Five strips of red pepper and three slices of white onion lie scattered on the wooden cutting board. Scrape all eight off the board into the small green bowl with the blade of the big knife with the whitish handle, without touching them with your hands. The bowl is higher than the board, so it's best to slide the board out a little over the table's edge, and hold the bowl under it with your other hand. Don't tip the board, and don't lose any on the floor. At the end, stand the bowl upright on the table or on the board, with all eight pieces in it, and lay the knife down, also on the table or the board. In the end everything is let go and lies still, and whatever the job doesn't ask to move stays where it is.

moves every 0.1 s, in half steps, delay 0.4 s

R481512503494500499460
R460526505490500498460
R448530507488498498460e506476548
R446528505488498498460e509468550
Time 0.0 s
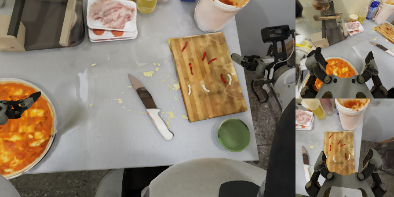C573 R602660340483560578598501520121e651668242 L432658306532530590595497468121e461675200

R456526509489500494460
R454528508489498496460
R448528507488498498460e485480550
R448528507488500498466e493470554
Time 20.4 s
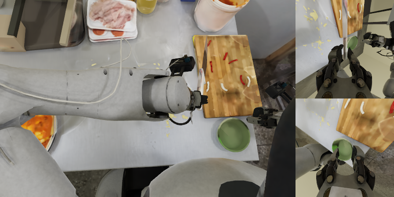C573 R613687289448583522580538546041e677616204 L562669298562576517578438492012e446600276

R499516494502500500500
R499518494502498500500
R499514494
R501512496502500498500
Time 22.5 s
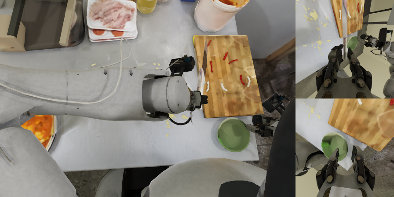C573 R617698285451583528580530551041e676615200 L562669298562576517578438492012e446600276

R496516497500498500460
R498506498500498500460
R500500500500500500473
R500500500500500500493
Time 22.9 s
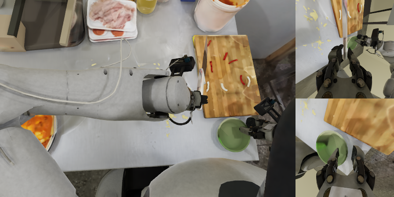C573 R615706284451583528580530551041e677615203 L562669298562576517578438492012e446600276

hold
hold
hold
R500484500
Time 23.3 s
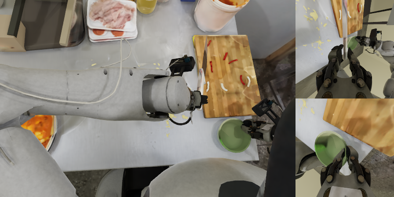C573 R615706284451582528580530552003e677615204 L562669298562576517578438492012e446600276

R500468500
R499426504
R499396504
R502426511
R502472511506502499498e496490489
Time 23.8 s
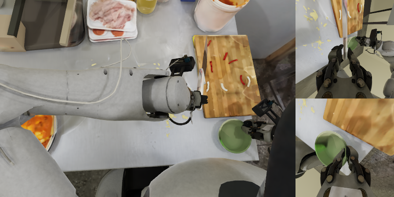C573 R615704283451583527580530552003e676615202 L562669298562576517578438492012e446600276

R500496502e500490500
hold
hold
R500496502
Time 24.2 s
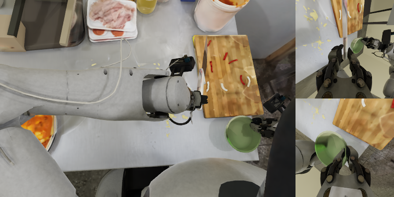C573 R615691284451583528580530552003e674614197 L562669298562576517578438492012e446600276

hold
hold
hold
hold
R520500514500510500498
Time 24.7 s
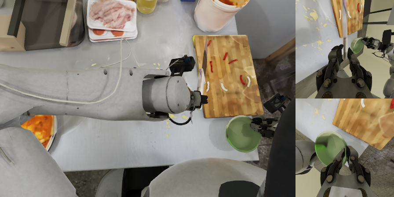C573 R615691284451583528580530552003e674613196 L562669298562576517578438492012e446600276

R542500528500520500498
R555502536500524500498
R555502536500524500498
R555500536500524500498
R555500536500524500498
R555500536500524498498
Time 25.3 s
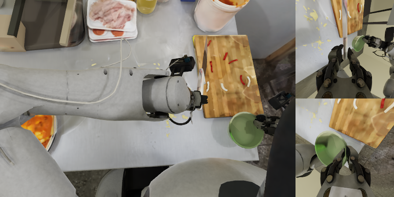C573 R621691288454583533585530543003e674613196 L562669298562576517578438492012e446600276

R553502536500524498498
R551500535502524500498
R551502535500524500498
R550504537500524500498e507496519
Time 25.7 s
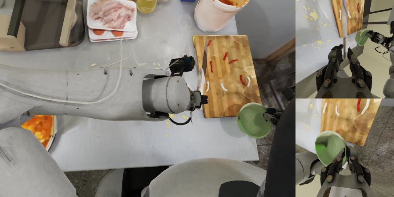C573 R632691295461583540591530527003e674614196 L562669298562576517578438492012e446600276

R548502539500524500498
R549506535498526500498 L508516487500498502490
R546504539500526500498 L519534473502494502490
R546504540500526500498 L522548457499494504490
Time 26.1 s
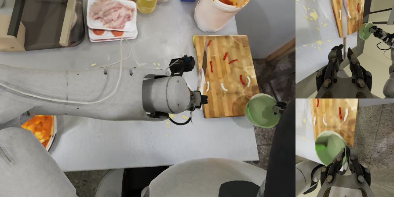C573 R642691302468582547595530511003e675615198 L562669298562576517578438492012e447600277

R546506540500526500498 L522550455499496504490
R544506540500526500498 L522548457499496504490
R543506542500528500498 L522548457499494504490
R538506539500526500498 L517546458
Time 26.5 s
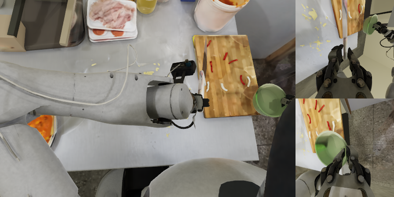C573 R653692310478583552595530492003e676615202 L565674294561577521579439494012e450603279

R531506534500522500498 L512540464498498502490
R524504526500516500498 L511532471500498502490
R514502515498508500498 L507518481
R512504512498508500498 L503516482
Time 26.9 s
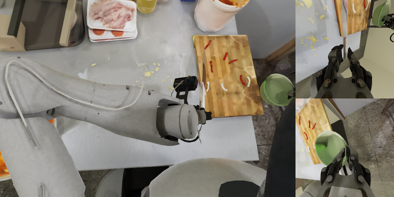C573 R662693317489582556591530473003e678616207 L569683287558578524581441497012e456610283

R512504514500510500498 L500516488
R512502514500508500498 L500518486e510504504
R508502512500506500498 L502514488e510502504
R508502510500506500498 L500512490
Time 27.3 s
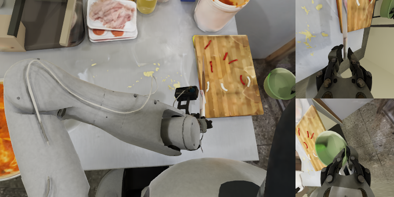C573 R666693321494583556588530464003e678617211 L571687284557578525581442498012e460614284

R508504510500506500498 L501510492
R508504510500506500498 L500512490
R508502510498506500498 L502512490
R505502505 L501508492
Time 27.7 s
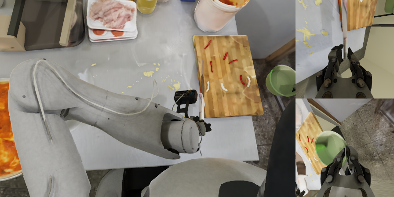C573 R668693323497582557586531460003e679617213 L571690282557578524581442498012e461615284

L501504496
hold
hold
R508520501 L501508492
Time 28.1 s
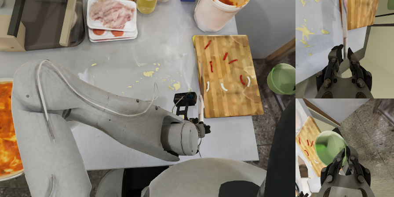C573 R670694325500583556585530456003e679617214 L571692281557578524581442498012e461616285

R518540503 L504514487500498500490
R514556498 L507518483502500500490
R505560495 L507518481
R499562496 L504520489
R499562496 L501520496496502499490
